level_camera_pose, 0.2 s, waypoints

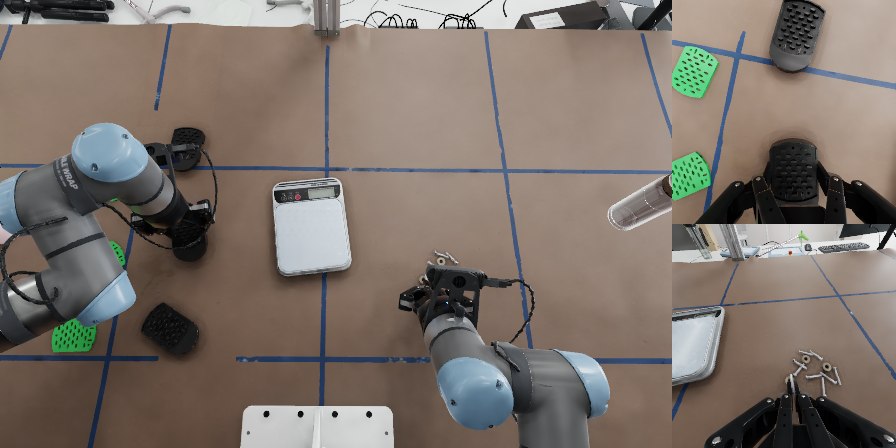R 183 748 140, 5 82 56, 100 1 -9, 6. L -290 762 256, 0 100 0, 98 0 20, 66. Camera 786, 1 94 33, 100 -1 0
R546687285505582556600501491006 L427690314500600500598500520066

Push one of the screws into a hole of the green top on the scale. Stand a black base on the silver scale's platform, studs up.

R540679293515595527585502447000 L439684314500600500599500488050
